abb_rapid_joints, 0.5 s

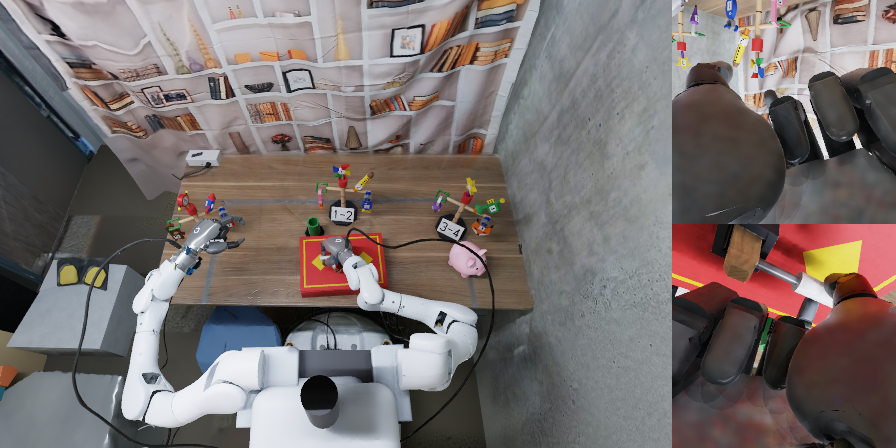R joints -28 -41 -67 -135 -46 -60 37, 444 40 117, -1 28 -96, -100 0 1, 13, tips -34 -153 231, -33 -173 230, -9 -140 134, 11 -142 126, 27 -153 114. L joints 88 56 -29 -101 -6 -41 -14, 449 299 329, 26 -77 -58, 92 2 39, 39, tips -42 145 229, -42 194 229, -13 148 138, 9 151 137, 24 157 120. Camera -110 -33 1416, 47 2 -88, 0 -100 -2
T_ROB_R: MoveAbsJ [-28.4,-41.3,-67.2,-135.5,-45.6,-60.4,36.9], vmax, fine, tool0;
T_ROB_R: g_MoveTo 13.1;
T_ROB_R: Set_thumb [-33.6,-152.8,230.6];
T_ROB_R: Set_index [-33.4,-173.4,230.2];
T_ROB_R: Set_middle [-8.7,-140.2,134.4];
T_ROB_R: Set_ring [11.1,-142.2,126.1];
T_ROB_R: Set_little [27.2,-152.6,113.7];
T_ROB_L: MoveAbsJ [87.9,55.8,-29.4,-100.8,-5.6,-41.3,-13.6], vmax, fine, tool0;
T_ROB_L: g_MoveTo 39.3;
T_ROB_L: Set_thumb [-42.4,145.1,228.5];
T_ROB_L: Set_index [-42.1,194.2,229.4];
T_ROB_L: Set_middle [-13.1,148.5,138.4];
T_ROB_L: Set_ring [9.0,150.5,137.2];
T_ROB_L: Set_little [24.0,157.3,119.5];

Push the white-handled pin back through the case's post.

T_ROB_R: MoveAbsJ [-30.4,-44.8,-64.2,-137.1,-43.2,-58.2,35.4], vmax, fine, tool0;
T_ROB_R: g_MoveTo 0.0;
T_ROB_R: Set_thumb [-33.6,-152.7,230.6];
T_ROB_R: Set_index [-33.4,-173.5,230.2];
T_ROB_L: g_MoveTo 38.5;
T_ROB_L: Set_thumb [-42.4,144.9,228.6];
T_ROB_L: Set_index [-42.2,194.7,229.5];
